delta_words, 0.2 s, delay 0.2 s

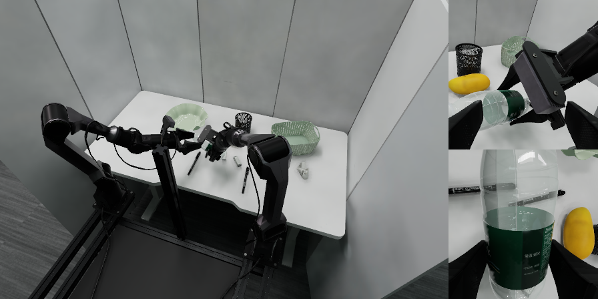R -36 823 760, -24 83 50, 47 -35 81, 60. L -114 730 722, 91 27 33, 40 -26 -88, 83. Camera 945, 0 74 68, 100 0 0

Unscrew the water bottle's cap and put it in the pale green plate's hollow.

R right 25 up 18 away 9 tipaway 19 ccw 12 tipright 5 close 15 L left 7 down 20 away 1 tipaway 50 cw 15 tipleft 21 open 1
